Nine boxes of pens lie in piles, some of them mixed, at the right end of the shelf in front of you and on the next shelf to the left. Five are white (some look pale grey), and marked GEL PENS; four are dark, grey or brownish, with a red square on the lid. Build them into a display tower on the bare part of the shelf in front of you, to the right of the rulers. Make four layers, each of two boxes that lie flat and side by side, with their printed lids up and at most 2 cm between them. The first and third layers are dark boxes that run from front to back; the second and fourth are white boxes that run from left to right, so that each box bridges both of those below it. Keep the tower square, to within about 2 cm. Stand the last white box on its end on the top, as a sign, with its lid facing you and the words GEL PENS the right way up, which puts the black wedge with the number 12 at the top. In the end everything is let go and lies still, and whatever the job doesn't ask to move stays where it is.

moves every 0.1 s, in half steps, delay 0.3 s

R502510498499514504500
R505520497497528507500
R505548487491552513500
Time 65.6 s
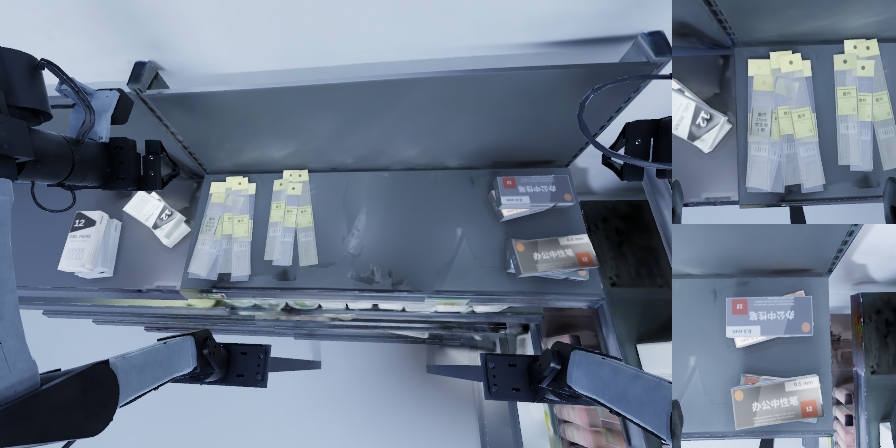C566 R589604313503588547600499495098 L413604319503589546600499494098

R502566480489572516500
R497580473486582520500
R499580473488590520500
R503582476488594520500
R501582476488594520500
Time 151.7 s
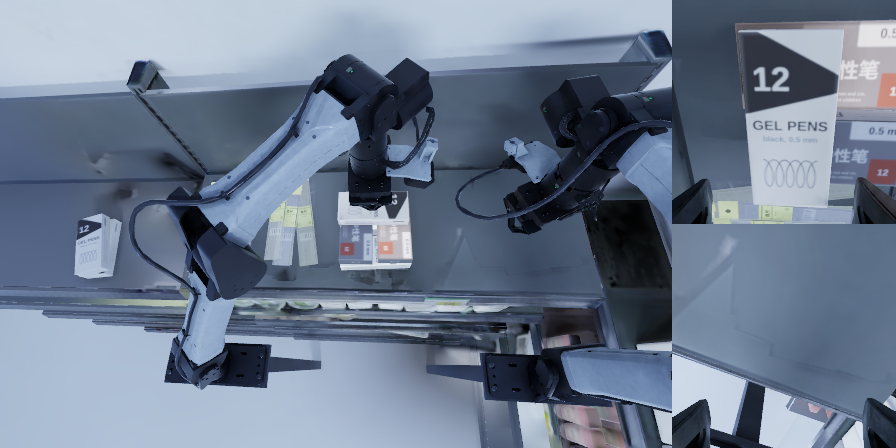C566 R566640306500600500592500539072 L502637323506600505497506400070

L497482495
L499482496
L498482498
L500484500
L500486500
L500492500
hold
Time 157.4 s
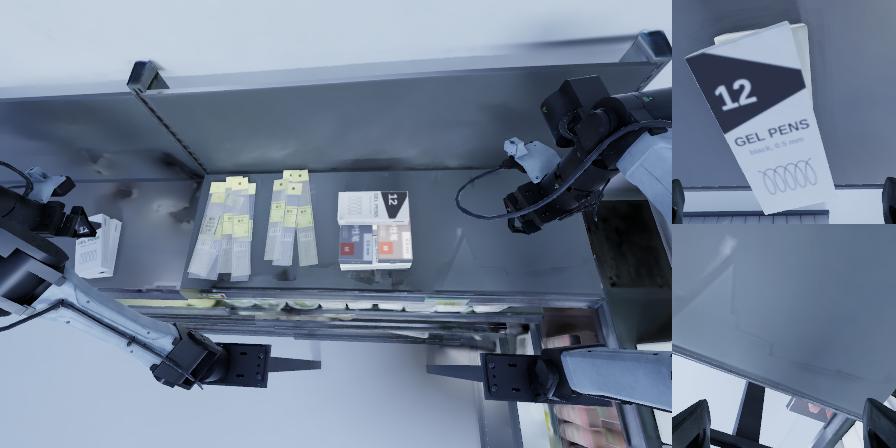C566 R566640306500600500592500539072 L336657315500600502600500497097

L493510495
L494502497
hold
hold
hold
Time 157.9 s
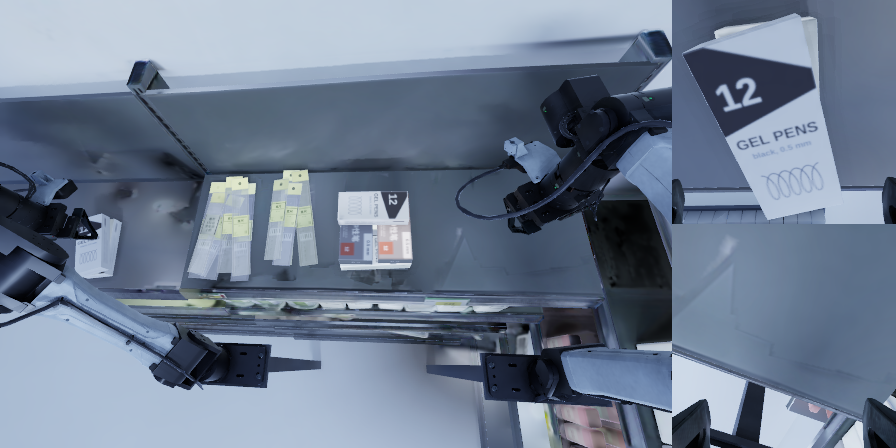C566 R566640306500600500592500539072 L334659315501600499600499498097

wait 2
L497506504502484500500
L495514505504468503500
L493534507504454503500
L493554507504448503500
L495566503502462500493
L497570504502478500493
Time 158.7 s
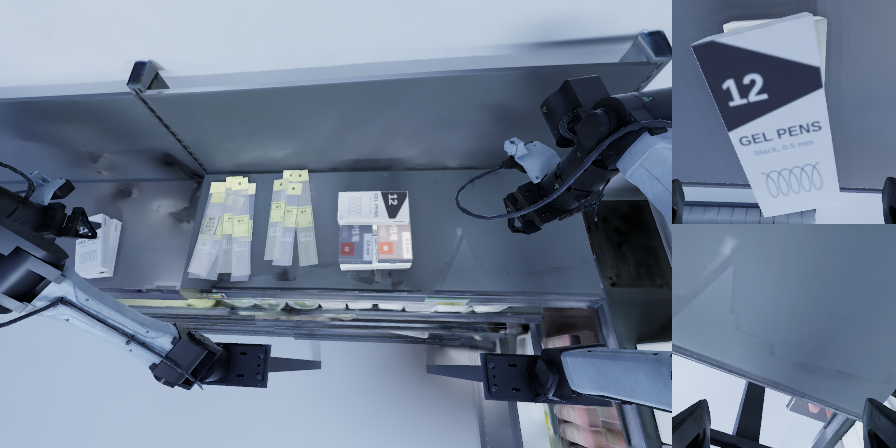C566 R566640306500600500592500539072 L334659315500600499600500507097

L497562504502488500493
L500554502
L498536502502498500495
L500524502
L500516502500500500494
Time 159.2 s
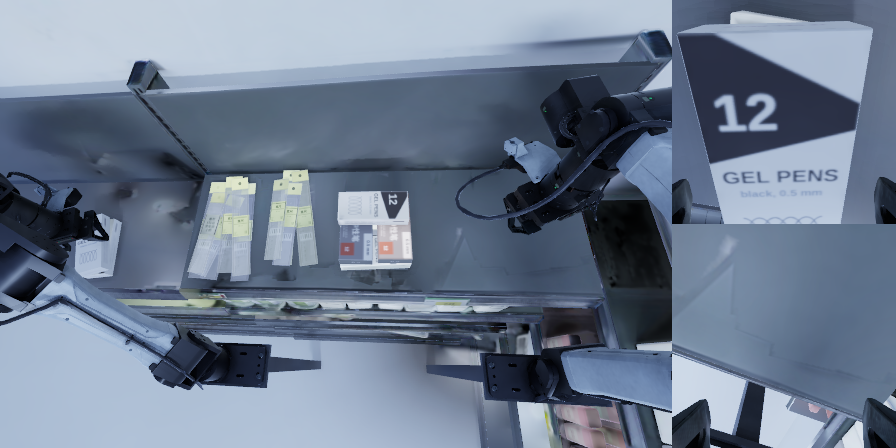C566 R566640306500600500592500539072 L334669314501600499597499525089

L502514500500500500495
L502514498500500498490
L502514498500500498493
L504512499500500498483
L504510499500500498486
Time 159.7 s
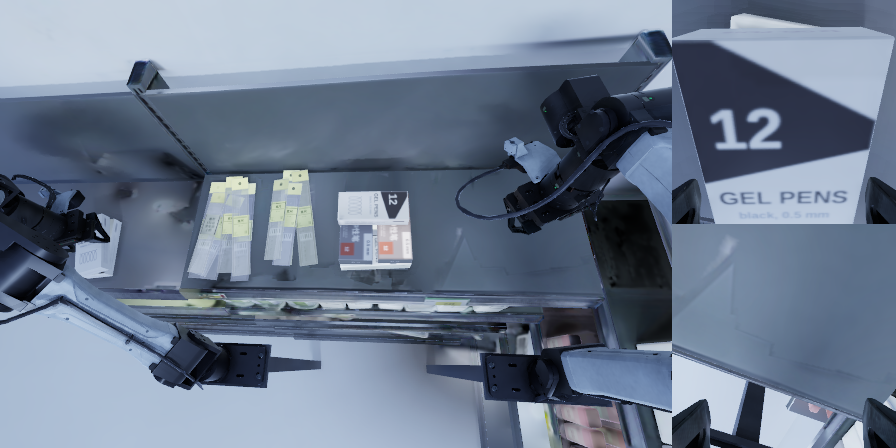C566 R566640306500600500592500539072 L334671314500600499597500525079

L502506500500500498462
L504504499498500498468
L507492497498500498469
L509482496497500495470
L507458495498500498470
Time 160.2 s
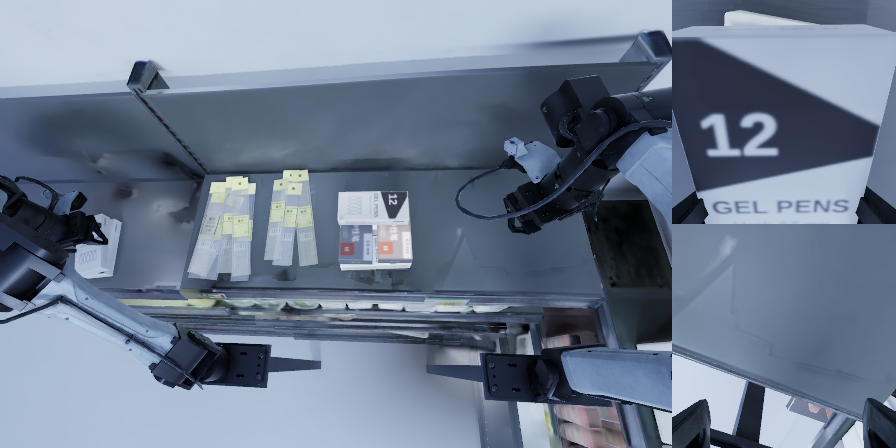C566 R566640306500600500592500539072 L334673314501600499597500525061

L507434495
L502428500
L495428507504500503490
L497456504
L502480500
L504488499
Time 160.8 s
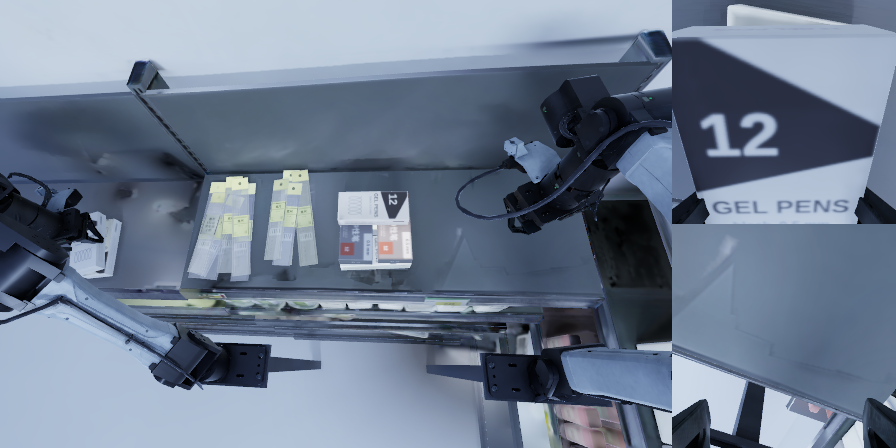C566 R566640306500600500592500539072 L334668314502600498597499525061

L502488498
L502486500
L500484502
L500484502
L500484502
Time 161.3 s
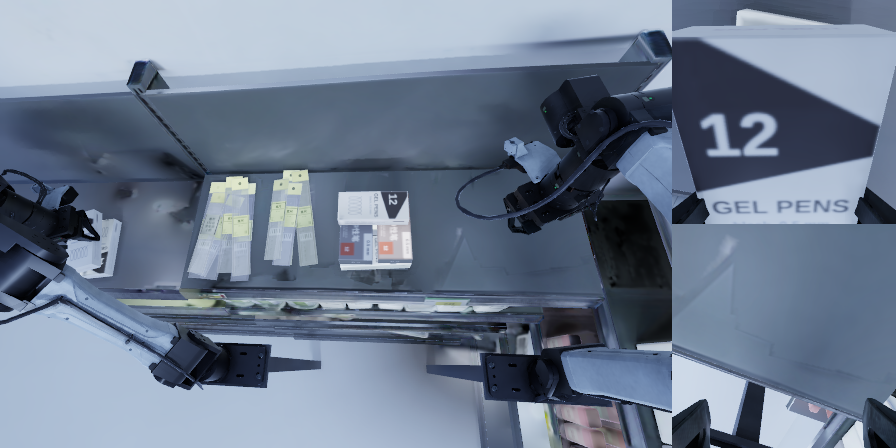C566 R566640306500600500592500539072 L334666314502600498597499525061

L500484502
L500484502
L500484502
L500486502
L500486502
L497486504
L497486504
L497486504
L497488504
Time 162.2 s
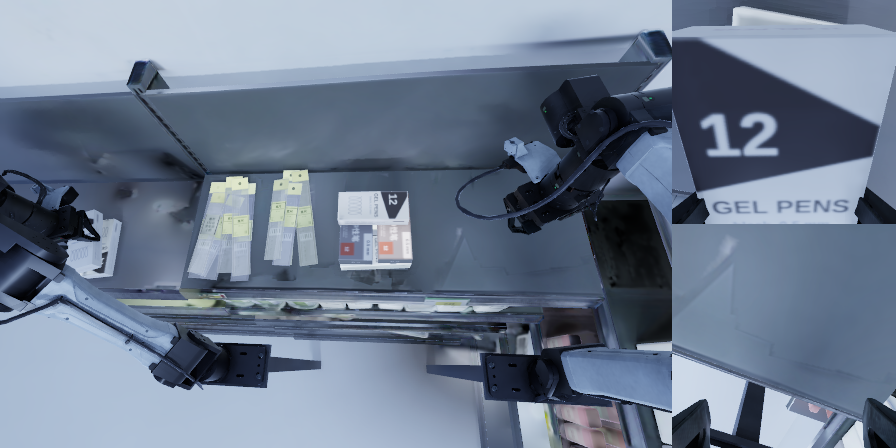C566 R566640306500600500592500539072 L334666314503600498597498526061

L498492502
hold
hold
hold
hold
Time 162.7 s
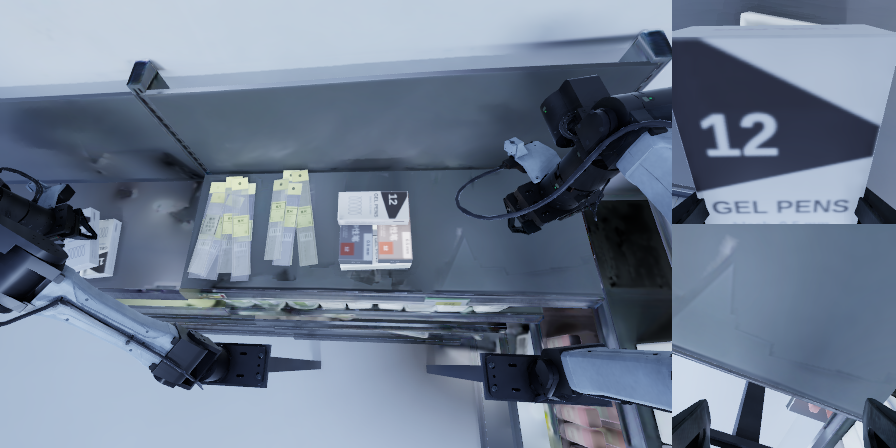C566 R566640306500600500592500539072 L334664314501600499597499526061

L510500500500504502490
L518498499500508502490
L549494497500518502490
L574494496500528502490
L613490493500542500490
L637484496500552502490
L654482493500558502490
L663480491500560500490
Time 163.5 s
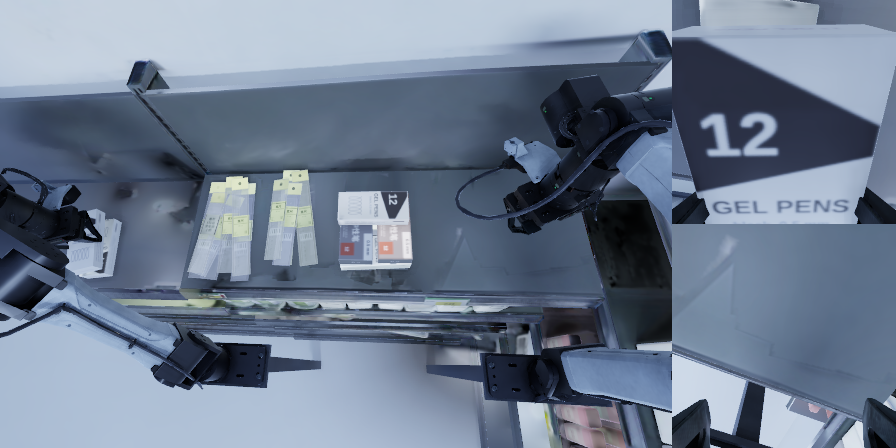C566 R566640306500600500592500539072 L342662312501600499598499519061

L663484487498558500490
L664488483496558499490
L667490479494556497490
L668490473493554497490
L667490469490552498490
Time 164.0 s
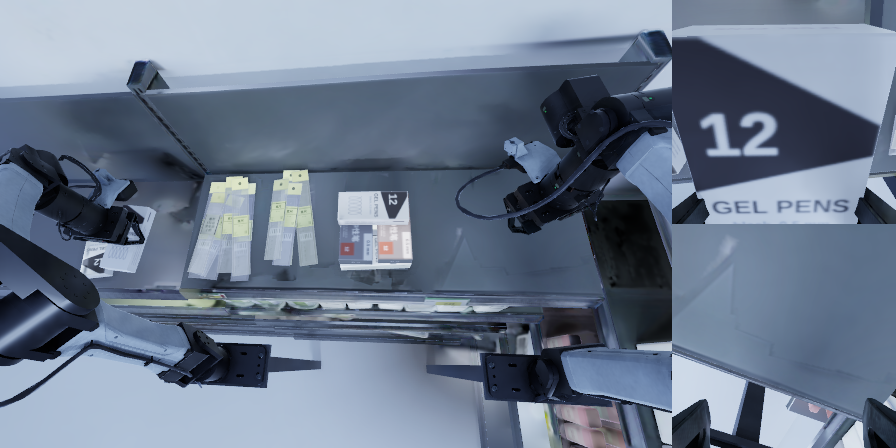C566 R566640306500600500592500539072 L375654310500600501598500482061

L667490467490550498490
L665490467488548498490
L661492466488546500490
L659492468487544502490
L656488471489544502490
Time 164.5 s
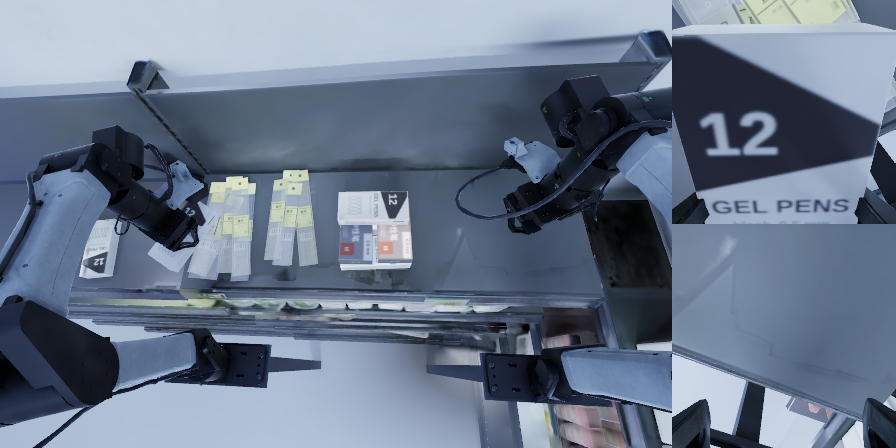C566 R566640306500600500592500539072 L410647309500600504582502443061

L657480479493544503490
L658482484493544503490
L658490484493546505490
L658494484493548507490
L660500482493548507490
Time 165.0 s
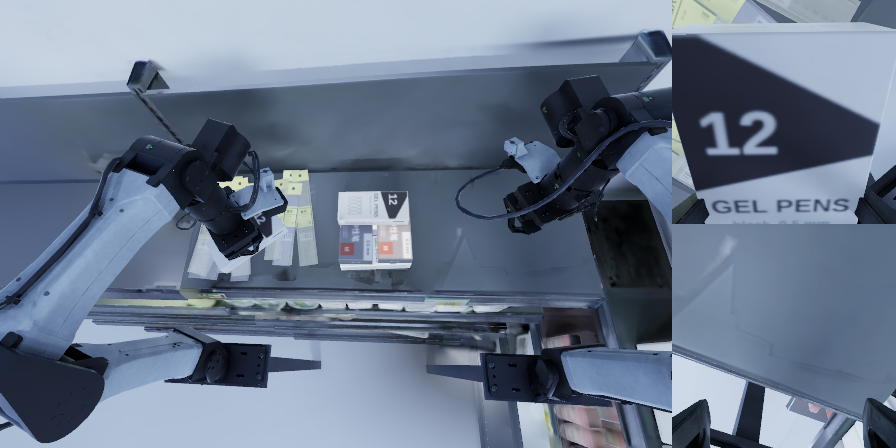C566 R566640306500600500592500539072 L446641303501600502553501415061

L662508484495550507490
L656522485495548507490
L647534486497548507490
L613554493497538506490
L586570498499530506490
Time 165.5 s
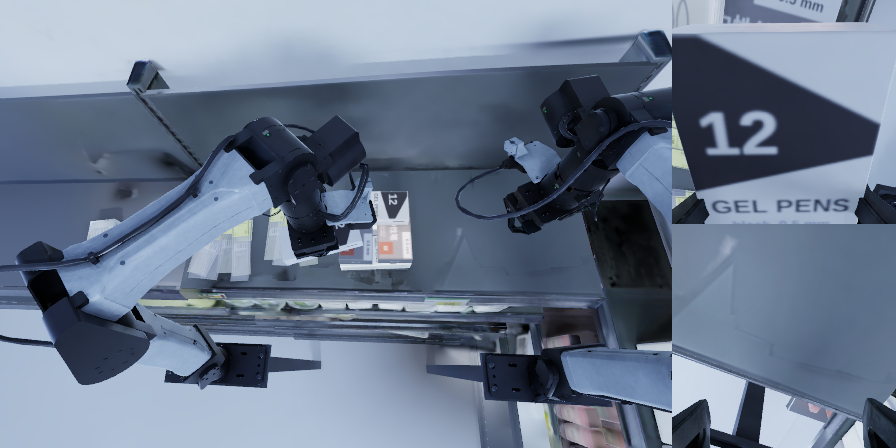C566 R566640306500600500592500539072 L481637301503600502519501402061

L545578511497518506490
L526576525499510506490
L514562531499506504490
L504554531497502506490
L500548522497502507490
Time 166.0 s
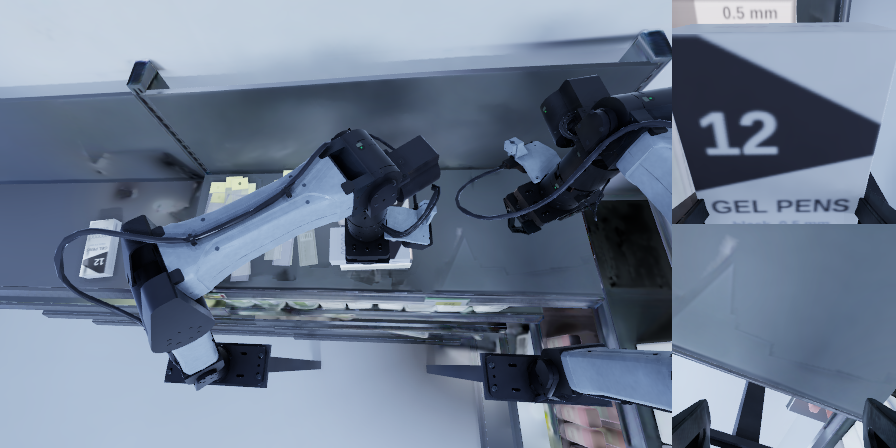C566 R566640306500600500592500539072 L499644299501600500498500400061

L502542513497502507490
L505536505497504507490
L506536503497504507490
L506534503497504507490
L506534503497502506490
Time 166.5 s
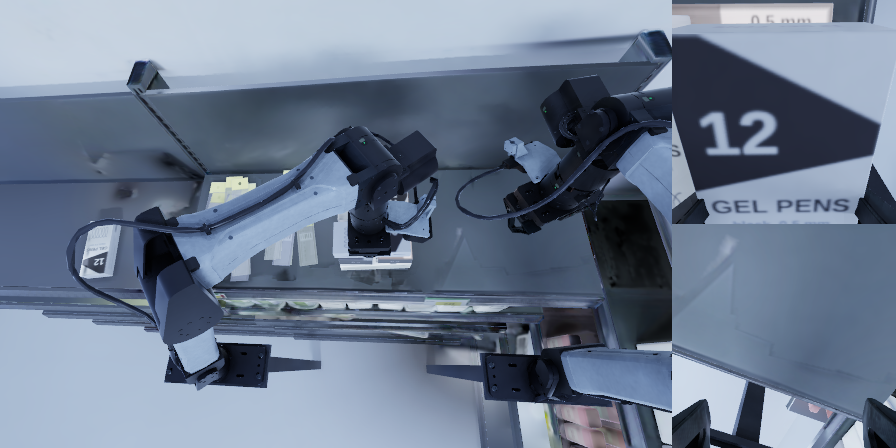C566 R566640306500600500592500539072 L500647303502600501498501400061

L506526503
L504516501
L502508500
L498504498
L496504497
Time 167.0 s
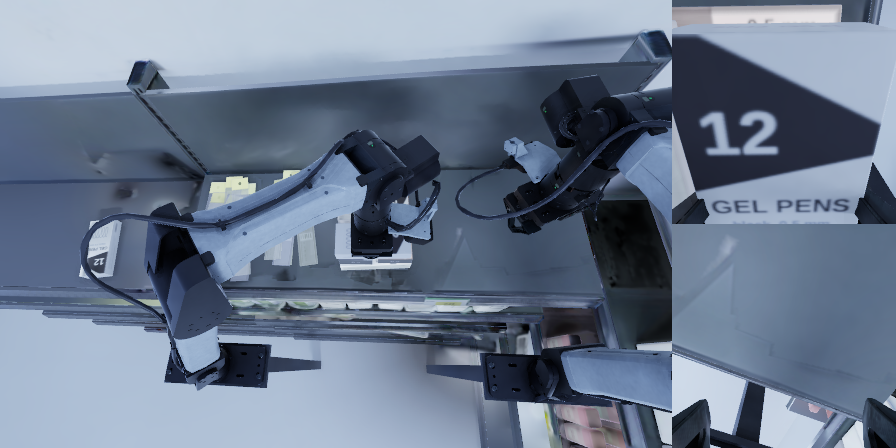C566 R566640306500600500592500539072 L501650303500600499497499400061

L496504497
L496504497
L496504497
L496504499
L498502500
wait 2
L500506502
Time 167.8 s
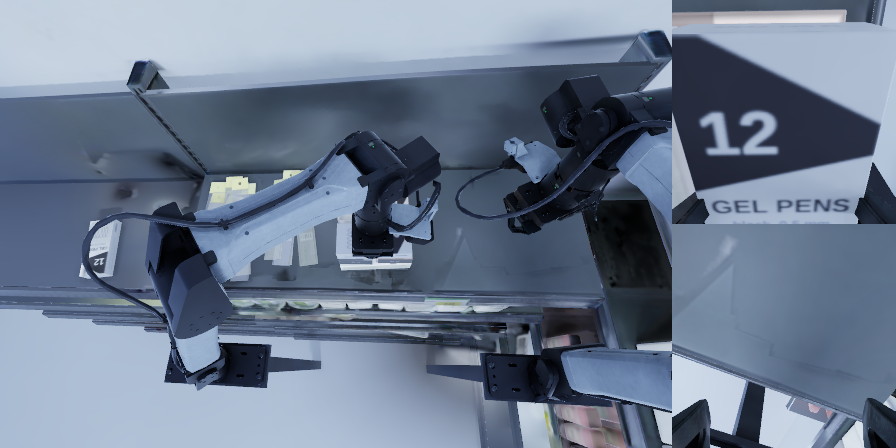C566 R566640306500600500592500539072 L501651303500600499497499400061

L502514502502500498490
L502520502
L502520502
L503508505502500498490
L502506502
L502502502
hold
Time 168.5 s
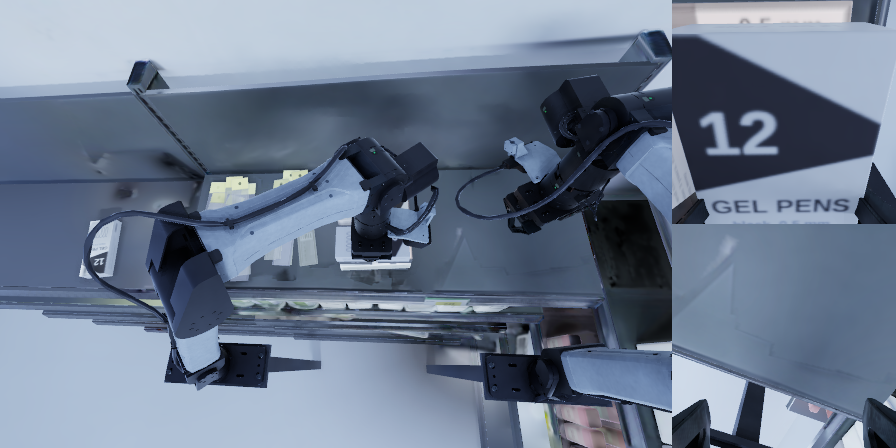C566 R566640306500600500592500539072 L500654303498600498497498400061

hold
L502502502
L502502502502500500514
L502502502502500500507
L500502502500500500509
L496500499
L491488494497500504500
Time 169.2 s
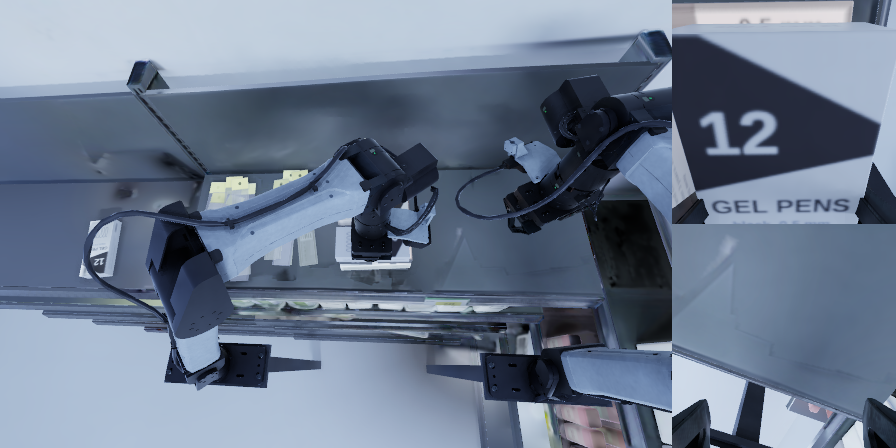C566 R566640306500600500592500539072 L500655303499600499497499400065

L488476489497500506500
L488440489495500505500
L488406489497500506500
L496384497500500500500
L495386495500500500500
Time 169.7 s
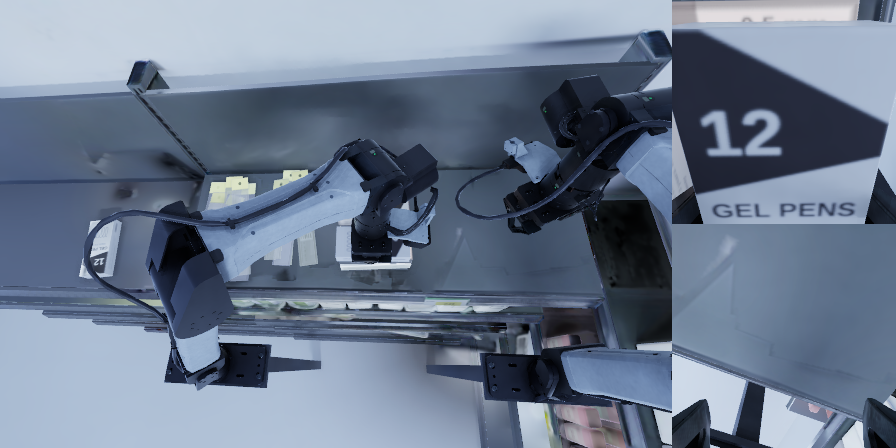C566 R566640306500600500592500539072 L500654303498600499497499400070

L489420494500500500500
L486446489500500500500
L482486486495500507500
L485500491494500509500
L491498494495500505500
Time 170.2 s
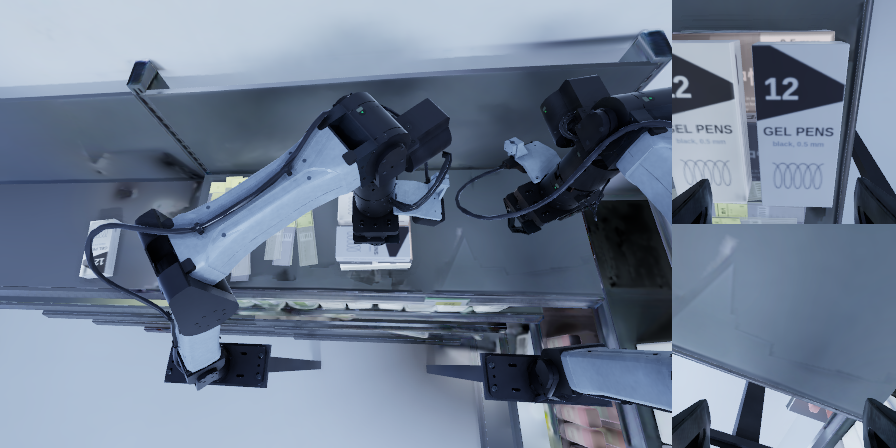C566 R566640306500600500592500539072 L503634305505600503497504400070

L494498497
L496494497
L497492495
L499492496
L499492496
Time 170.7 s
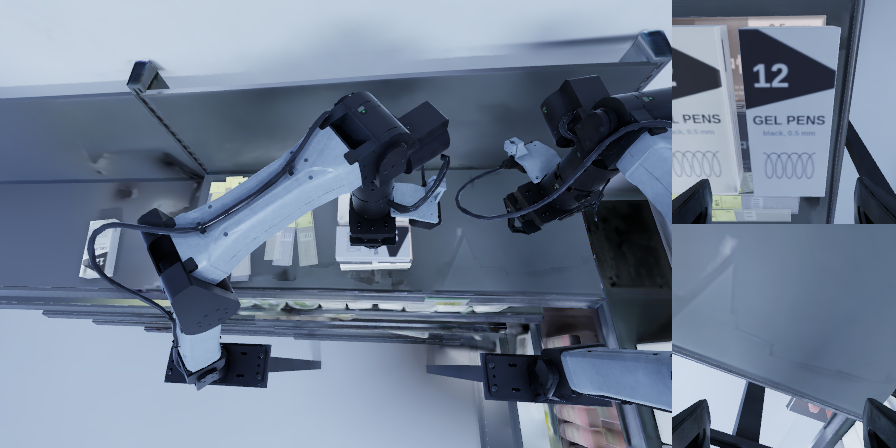C566 R566640306500600500592500539072 L501635304501600501497501400070

L499494496
L499498496
hold
hold
hold
hold
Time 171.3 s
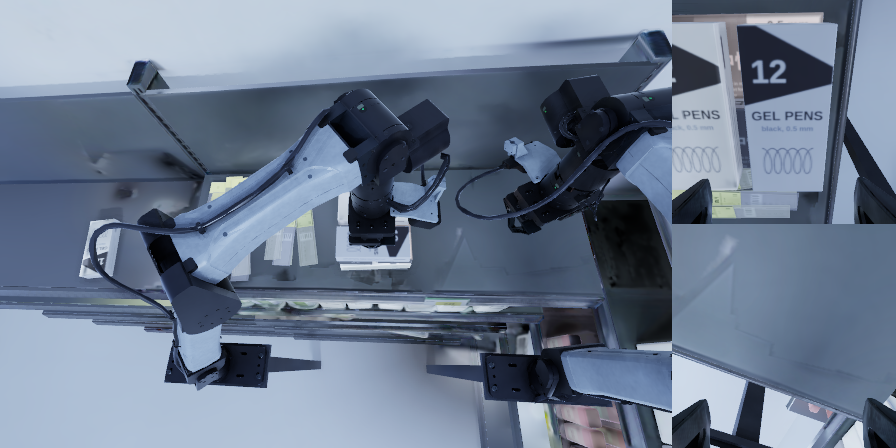C566 R566640306500600500592500539072 L501634304501600501497501400070

L493500503500496498500
L487502506503492496500
L460508507503482496500
L433510509503474494500
L395502514506460491500
L374498518509452487500
L356504519510446490500
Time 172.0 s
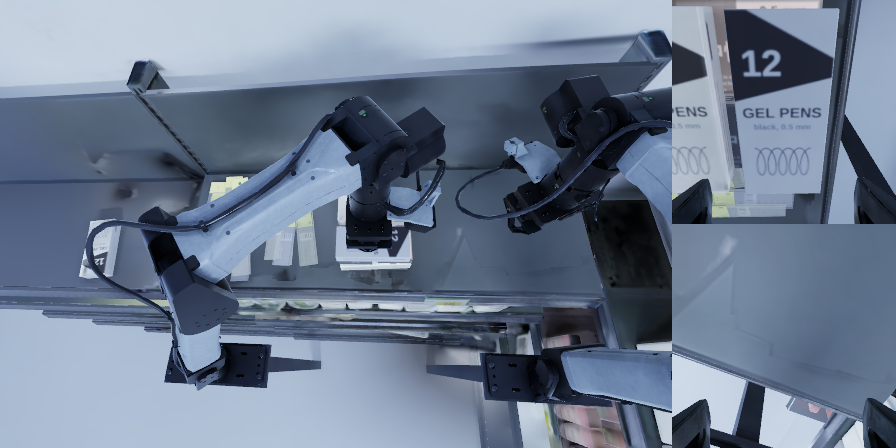C566 R566640306500600500592500539072 L497638303497600498499498400070

L350512520510444492500
L348520517507444493500
L346524517507446493500
L346526517509448496500
L346526517509450496500
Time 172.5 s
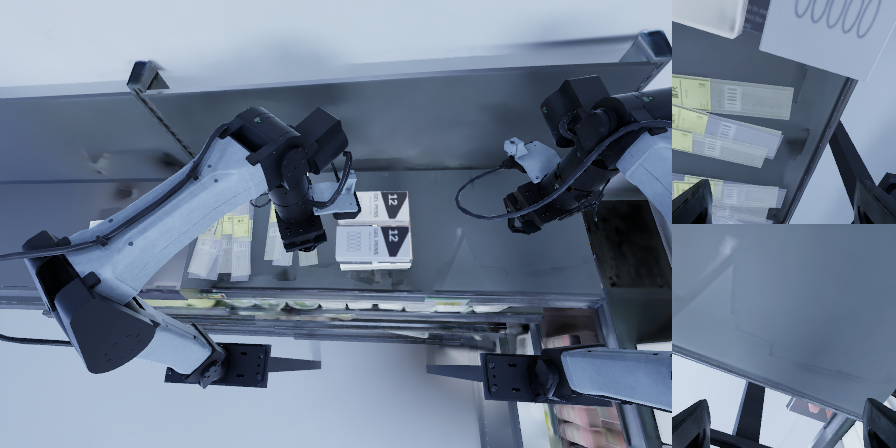C566 R566640306500600500592500539072 L467641305498600498531498405070

L344526517509452498500
L342528516509454498500
L342528514508454500500
L343530512508454500500
L345530513510454502508
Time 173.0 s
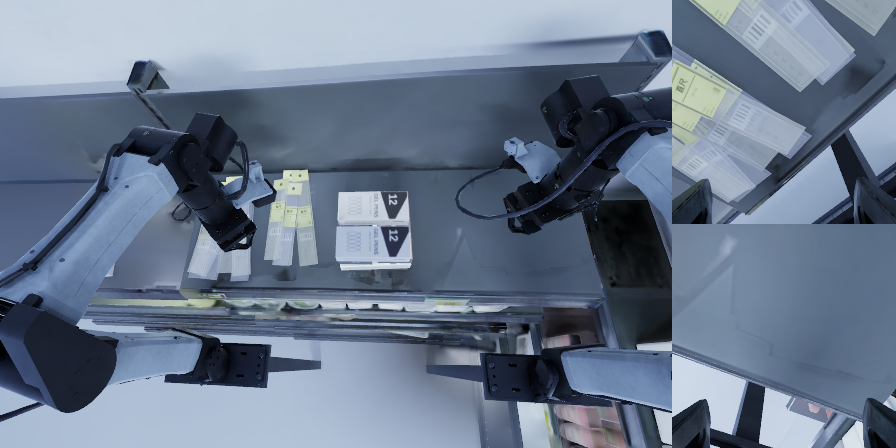C566 R566640306500600500592500539072 L432646308500600497567498426070

L343534512506454501508
L343540512504454501509
L340538516504452501505
L337528523507452503507
L336524525507450505505
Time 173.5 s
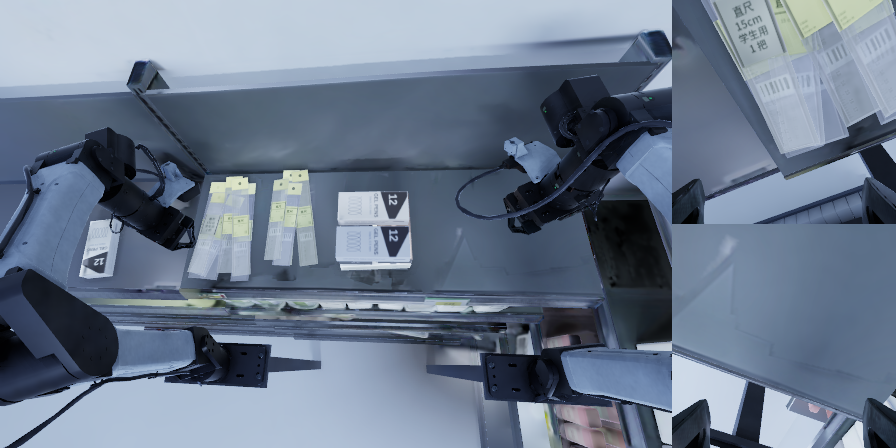C566 R566640306500600500592500539072 L398652309501600498590498457078

L337526520505448505508
L338528516503446505505
L349526512501448504507
L358522509502448502500
L387518505500458502505
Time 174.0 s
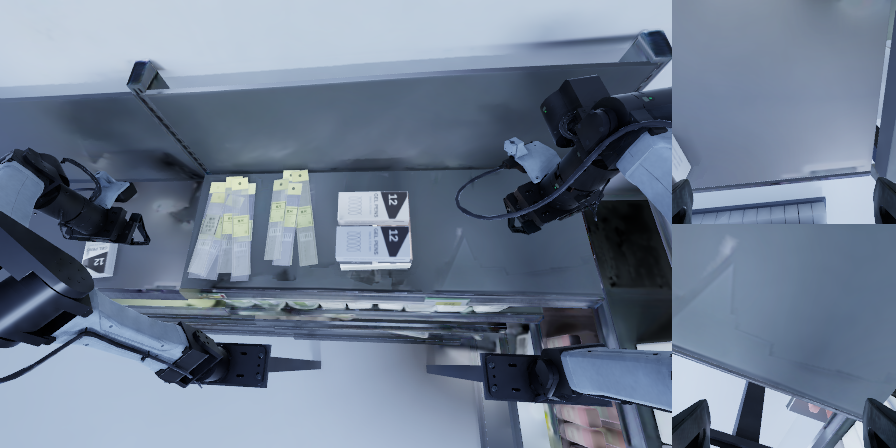C566 R566640306500600500592500539072 L365660312502600498600497491090

L411514499500464500500
L446510496498474500500
L464506495498480500500
L483502495498488500500
L493500495498492500500
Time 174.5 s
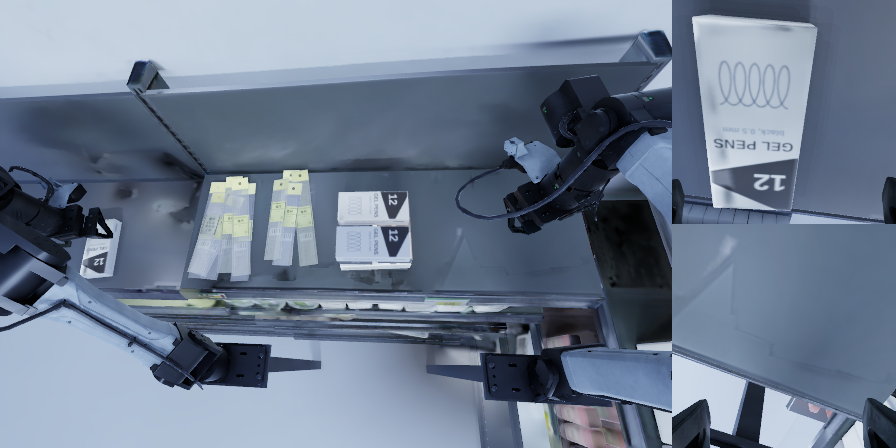C566 R566640306500600500592500539072 L337665315500600500598500519097

L498500491498492500500
L498502491498494500500
L498502491498494500500
L497502493498494500500
L497502493
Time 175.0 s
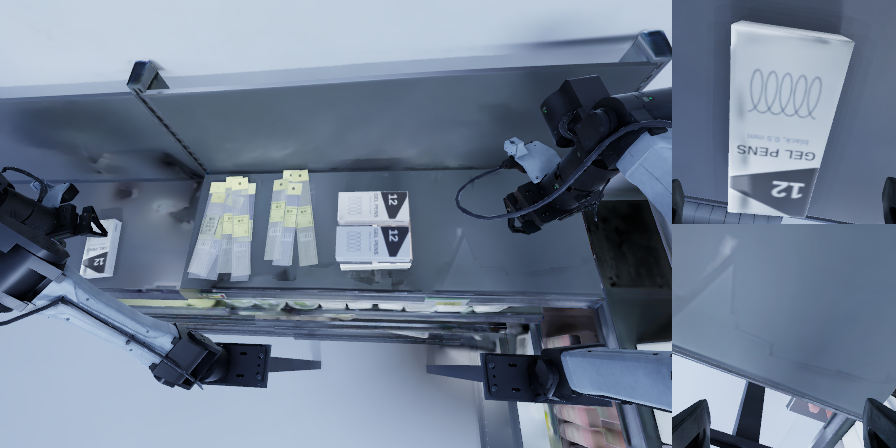C566 R566640306500600500592500539072 L334665315500600500597500523097

L497502495
L497500495
hold
hold
hold
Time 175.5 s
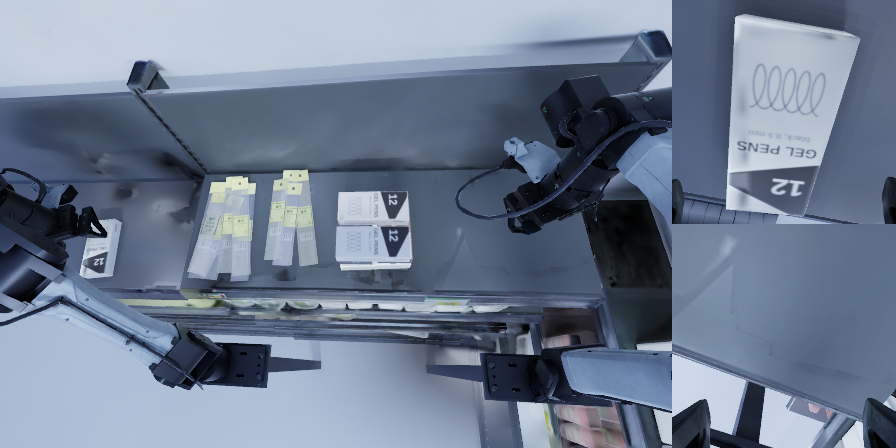C566 R566640306500600500592500539072 L334666315501600499597499525097

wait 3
L493502515520504502500
L488502530540510506500
L488504532566516509500
L485488538589522515500
L480470539599526525500
L473462544601530536500
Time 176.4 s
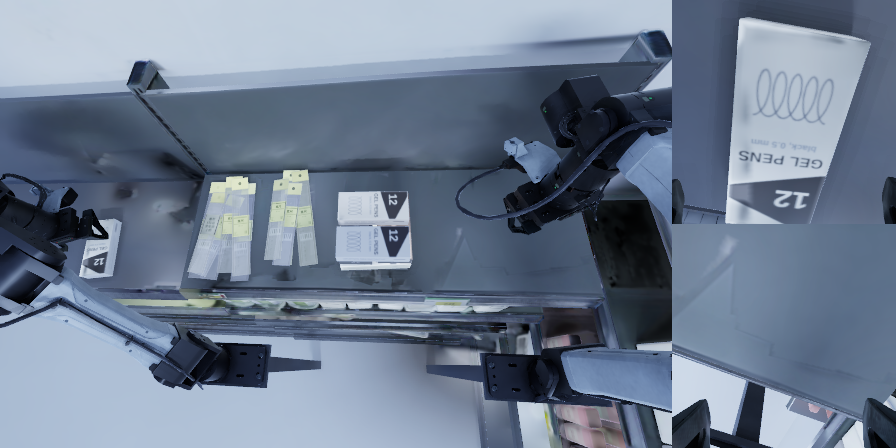C566 R566640306500600500592500539072 L334669314503600505597496525097

L477474544589530537500
L484486542574528537500
L487502538551522530493
L490512531536516523493
L488508528525512519492
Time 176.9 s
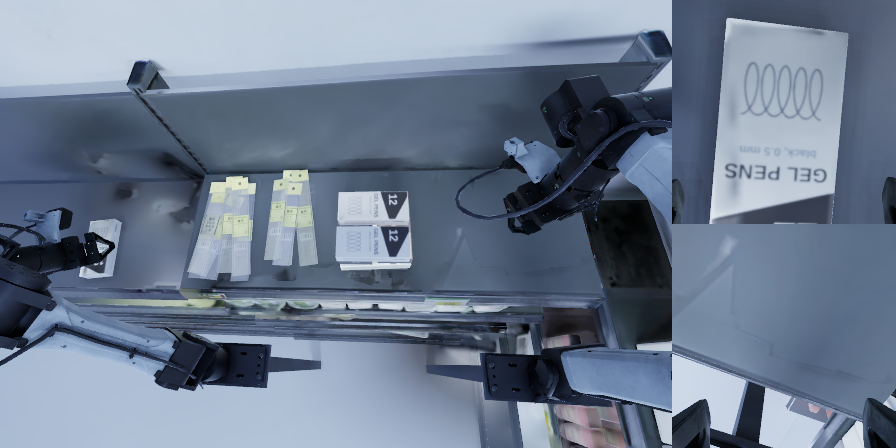C566 R566640306500600500592500539072 L335674312500588548598491517097

L496516522518508512500
L503516515511508506495
L506510511509506504500
L506500511509506504494
L506496509509506504495
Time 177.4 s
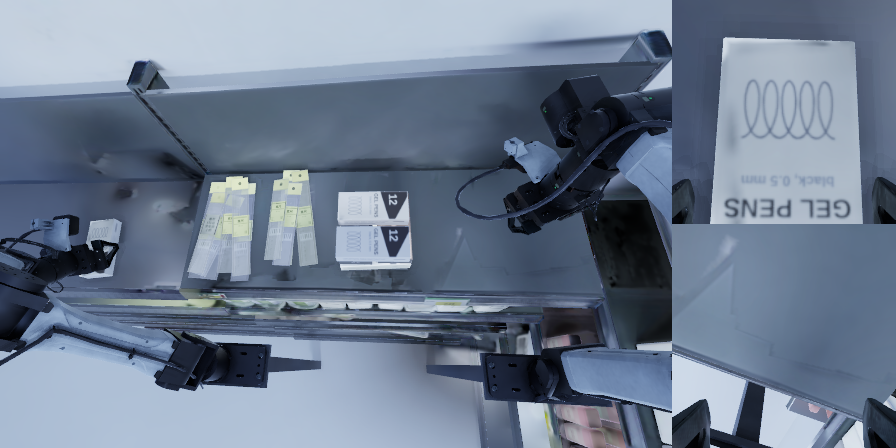C566 R566640306500600500592500539072 L334678314495580560599497511087

L508498510510506502491
L510498510510506502493
L509498508508506502483
L503496507506504503486
L501494504504502503462
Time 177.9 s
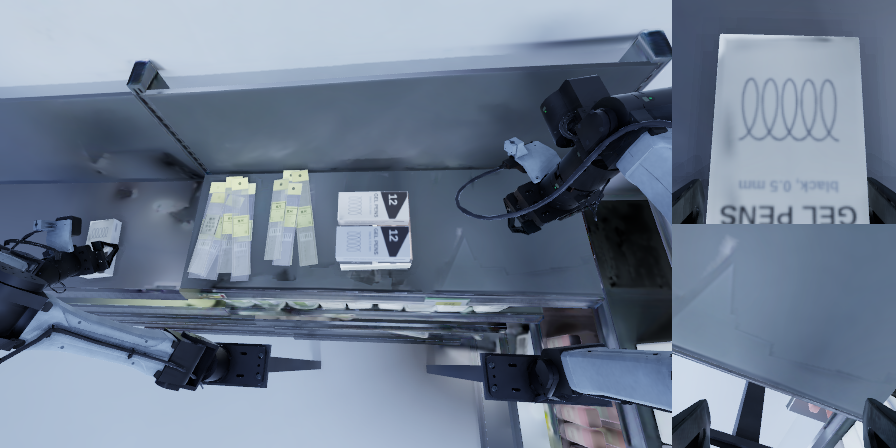C566 R566640306500600500592500539072 L334679315495579561599498510076

L502496502502502500467
L504488501500502498470
L506478499498500498471
L506454499499500496472
L506430499499500496472
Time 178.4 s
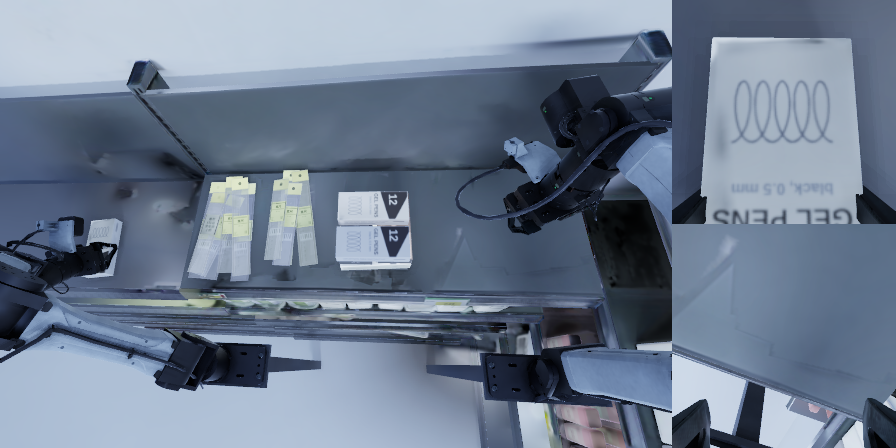C566 R566640306500600500592500539072 L334679315496578563600498508059

L500420502500500500490
L489416506503500507490
L486442508504500509490
L489470506503500507490
L493480505
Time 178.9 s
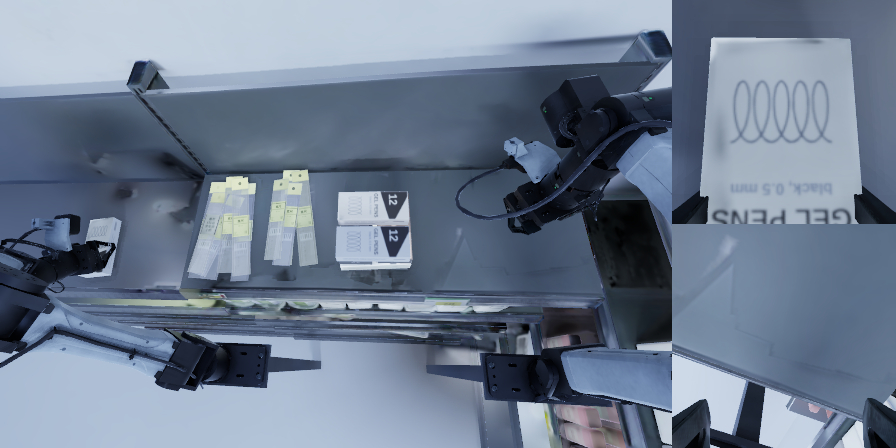C566 R566640306500600500592500539072 L336675315499578562600495508058

L493480505
L493480505
L493480505
L493480505
L493480505
L493480505
L493482503
L493482503
L495488503
L498494502
hold
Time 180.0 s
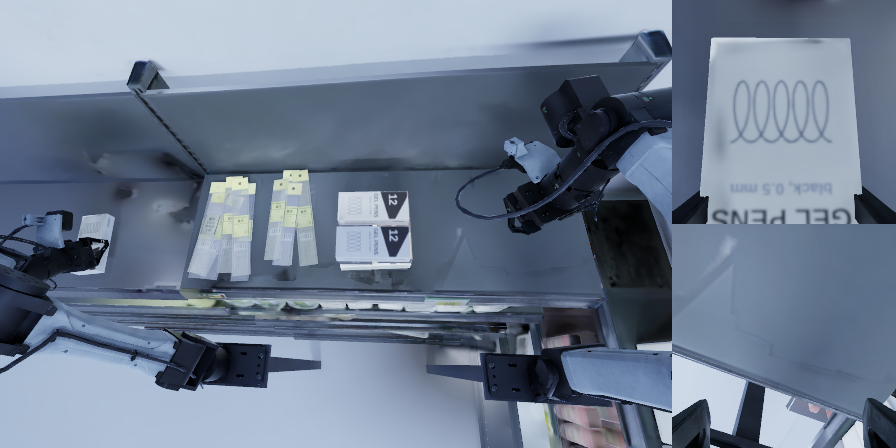C566 R566640306500600500592500539072 L335671315497578563600497508058

hold
hold
hold
hold
L511498498496502501490
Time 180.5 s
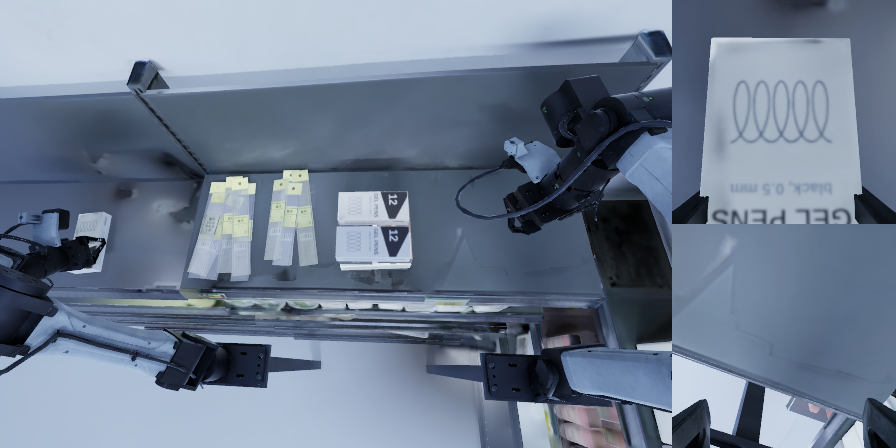C566 R566640306500600500592500539072 L334670316496577563600498508058

L519494496493506503490
L544478494486512508490
L567468492480520510490
L603454491471530515490
L627448486464536517490
L646446481459546523490
L651446476456552526490
L650452472454558530490
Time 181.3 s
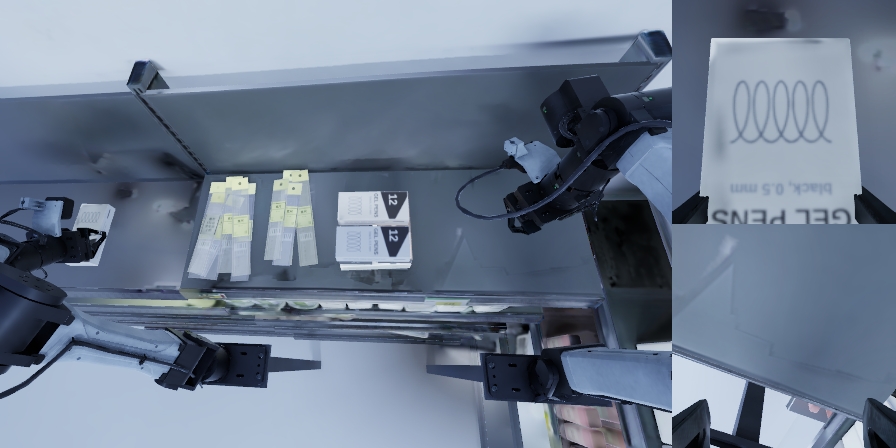C566 R566640306500600500592500539072 L344659317496580559600508497058

L646458469453560532490
L635462467455562534490
L620460470460564537490
L605456473466564540490
L598458476470564541490
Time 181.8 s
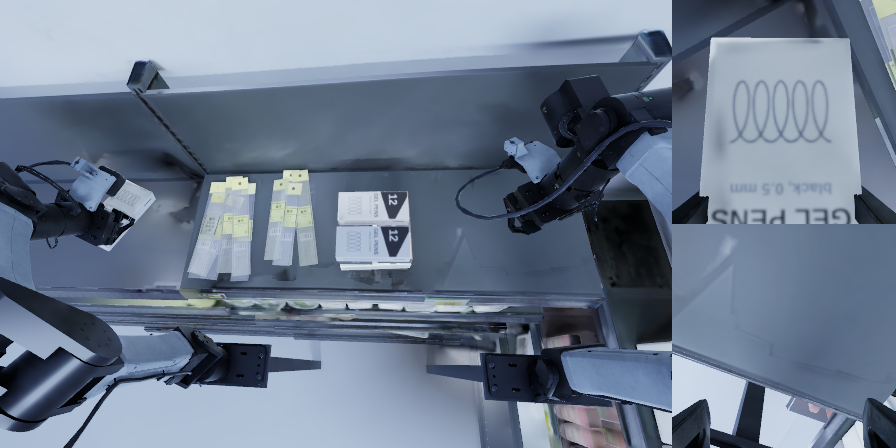C566 R566640306500600500592500539072 L375642319498589546587524456058

L594464477474566542490
L588468478477566544490
L583472479481566545490
L581470483483566546490
L576472486489566547490
